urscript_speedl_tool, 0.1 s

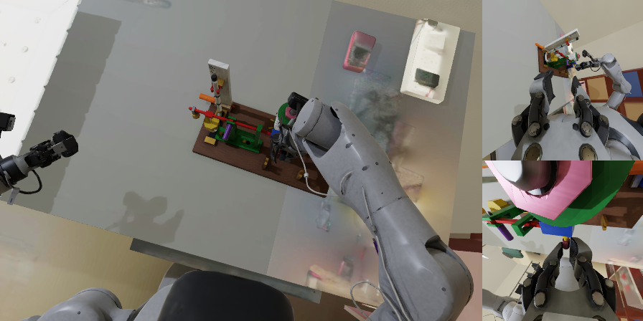R 104 844 213, -25 97 6, 90 25 -35, 12. L -395 727 203, 80 24 55, 44 -86 -26, 32. Camera 1031, 0 98 21, 100 0 0

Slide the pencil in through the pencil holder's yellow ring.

speedl(in_tool([-0.007, -0.006, -0.001, 0.00, 0.00, 0.00]), a=5) # right
rq_move(255) # right
speedl(in_tool([0.000, 0.000, 0.000, 0.00, 0.00, 0.00]), a=5) # left
rq_move(187) # left
